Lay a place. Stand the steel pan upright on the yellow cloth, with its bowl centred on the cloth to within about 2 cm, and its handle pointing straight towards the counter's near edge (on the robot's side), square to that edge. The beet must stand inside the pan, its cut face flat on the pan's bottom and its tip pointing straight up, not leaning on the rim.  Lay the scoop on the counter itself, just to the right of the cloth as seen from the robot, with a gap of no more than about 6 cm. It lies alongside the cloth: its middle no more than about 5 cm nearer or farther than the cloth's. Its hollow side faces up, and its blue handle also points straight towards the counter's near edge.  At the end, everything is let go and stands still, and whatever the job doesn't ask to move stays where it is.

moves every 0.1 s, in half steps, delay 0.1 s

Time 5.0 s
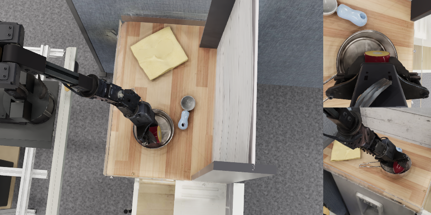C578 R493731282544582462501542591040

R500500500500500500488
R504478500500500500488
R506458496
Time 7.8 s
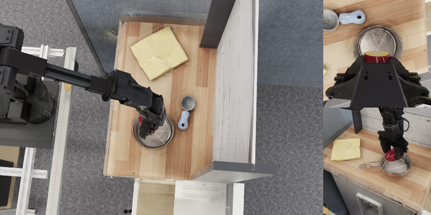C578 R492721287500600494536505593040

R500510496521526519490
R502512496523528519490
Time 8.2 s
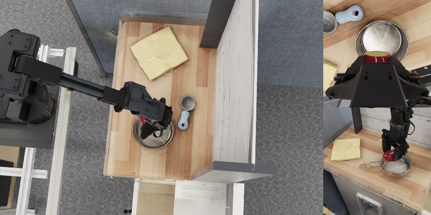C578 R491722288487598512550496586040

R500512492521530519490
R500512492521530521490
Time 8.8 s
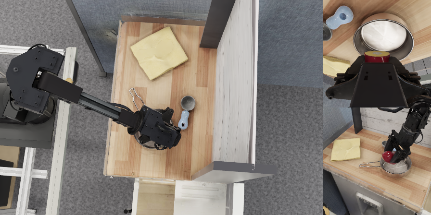C578 R491724289474588541573490568040

R502512492523528519490
R500512490523528521490
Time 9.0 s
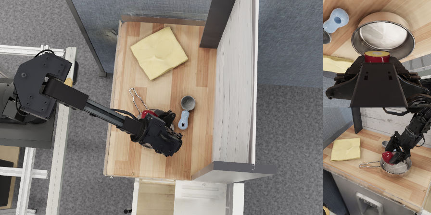C578 R491724290473582550579489560040

R500512492521530521490
R500512492521530521490
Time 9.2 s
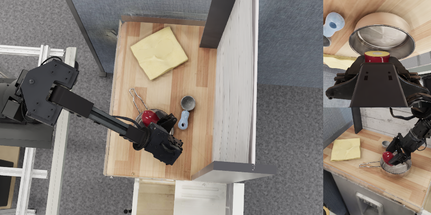C578 R491725290472576559585490552040

R500510492523528521490
R500512492523528521490
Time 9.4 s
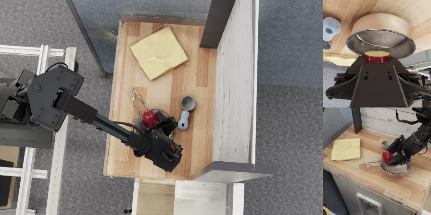C578 R491725290474567570591493541040

R500516492517522515490
R500520490509514512490
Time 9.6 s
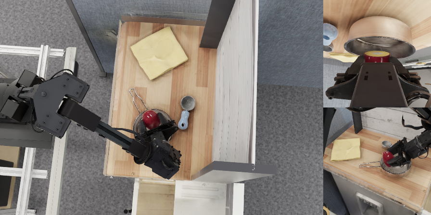C578 R491726290475563574593494536040

R498520492506512510490
R500518494508512510490
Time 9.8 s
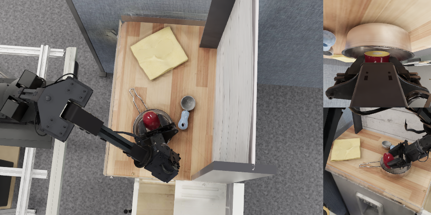C578 R491728290475560576594496534040

R500518492506510508490
R498512492504506506490
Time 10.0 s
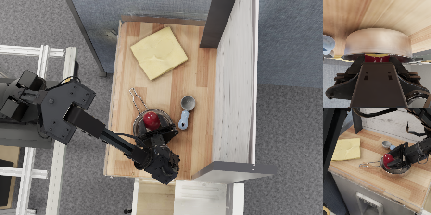C578 R491729290476558578595497532040

R500506494502506504490
R500504494
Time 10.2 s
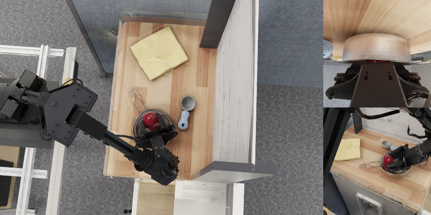C578 R491729290476557579595497531040

R500504492
R500506492
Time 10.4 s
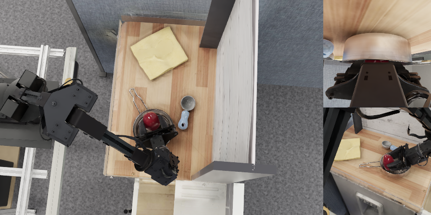C578 R491729290476557579595497531040

R500504494
R498504494
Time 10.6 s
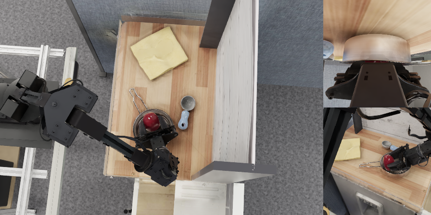C578 R491730289477557579595498530040

hold
hold
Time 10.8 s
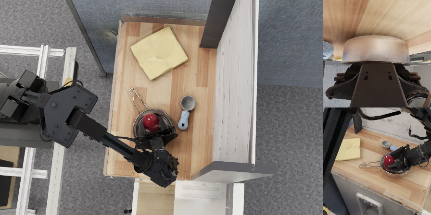C578 R491730289477557579596498529040

hold
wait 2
R502500500500500500514
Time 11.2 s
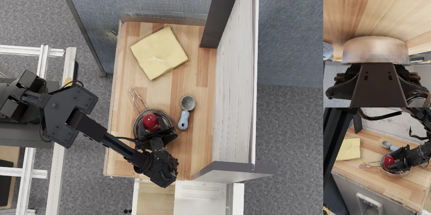C578 R491730289477557579596498529040

R502498500500500500506
hold
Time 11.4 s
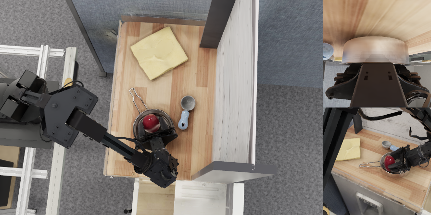C578 R491730289477557579596498529048

hold
hold
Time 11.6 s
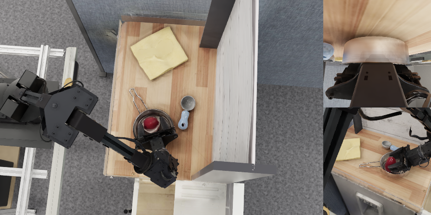C578 R491730289477557579596498529046

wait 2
R500480500
R502462498
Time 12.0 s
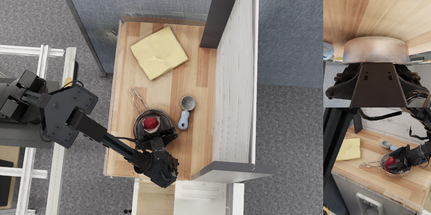C578 R491729289476556580596500529046

R500466502488498495500
R496470508475494487500
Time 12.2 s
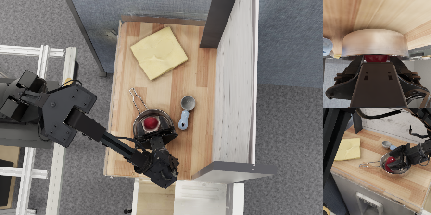C578 R491725289477557579596499528046

R493480514467492486500
R489490519465490486500
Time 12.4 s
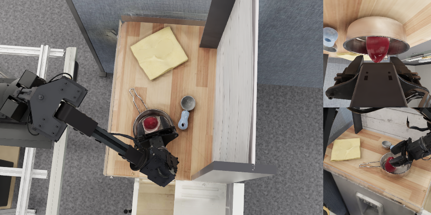C578 R491723289480567572596497529046

R491494522465488486500
R491494520465490486500
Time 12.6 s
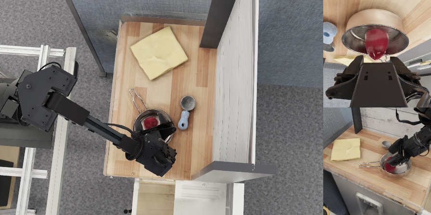C578 R490723290481576562595497532046

R489496521465490486500
R489496521465490486500
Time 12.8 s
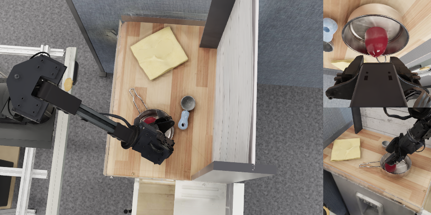C578 R489723291484584552594497535046

R489496521465488486500
R489496521465488486500
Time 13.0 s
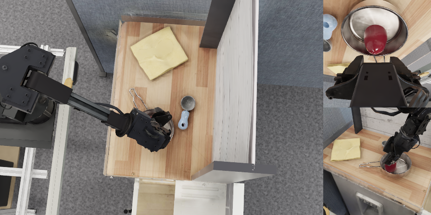C578 R488722293487591538592497538046

R489498521465488486500
R489498523467488486500
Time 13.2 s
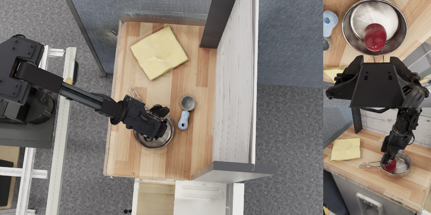C578 R488722294489595529592498540046

R489500523467488486500
R489500523467488486500
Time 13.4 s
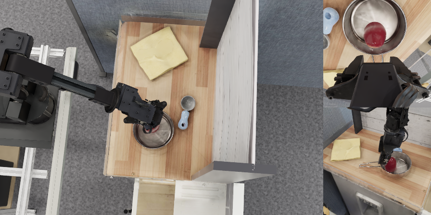C578 R487723296493598518591499542046

R489504521475488489500
R491508518488490493500
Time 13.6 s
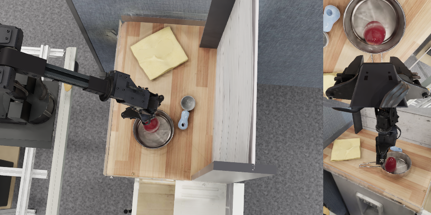C578 R486723297496600508589500545046

R493510514492494494500
R495510512490494494500
